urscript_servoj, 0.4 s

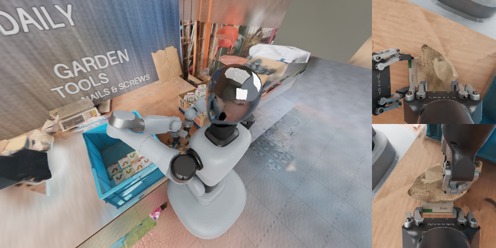R joints -150 -49 80 108 40 -15 -36, 326 -46 20, -17 40 -90, 92 39 0, 63. L joints 142 71 -85 -113 -13 18 54, 322 17 41, -1 0 -100, -38 93 0, 51. Camera -190 343 991, 52 -43 -74, -63 -77 0
servoj([-2.6148, -0.8571, 1.4050, 1.8850, 0.7020, -0.2687, -0.6287]) # right
rq_move(96) # right
servoj([2.4757, 1.2352, -1.4789, -1.9683, -0.2273, 0.3144, 0.9507]) # left
rq_move(127) # left

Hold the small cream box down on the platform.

servoj([-2.6107, -0.8494, 1.4045, 1.8910, 0.7011, -0.2674, -0.6321]) # right
rq_move(34) # right
servoj([2.4305, 1.1963, -1.4858, -1.9387, -0.2376, 0.2475, 0.9923]) # left
rq_move(229) # left
